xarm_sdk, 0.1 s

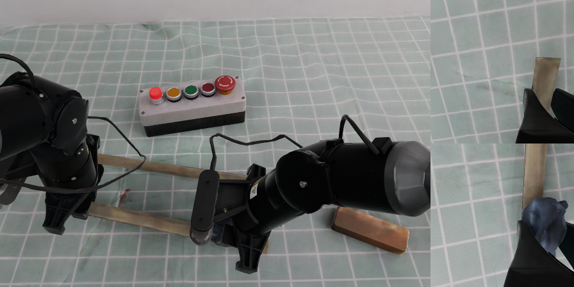R 238 27 37, 13 43 -89, 98 -19 5, 32. L 273 235 60, 2 16 -99, 98 -18 -1, 21. Camera 30 31 517, 60 2 -80, -2 -100 -3
right.set_servo_cartesian([238.3, 26.9, 37.3, 177.0, -26.5, 80.2])
right.set_gripper_position(273)
left.set_servo_cartesian([273.2, 235.2, 60.3, -179.2, -9.3, 79.5])
left.set_gripper_position(182)

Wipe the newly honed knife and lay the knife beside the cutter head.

right.set_servo_cartesian([219.4, -28.6, 18.9, 180.1, -22.5, 79.3])
right.set_gripper_position(223)
left.set_servo_cartesian([273.1, 235.3, 60.2, -179.2, -9.3, 79.5])
left.set_gripper_position(0)
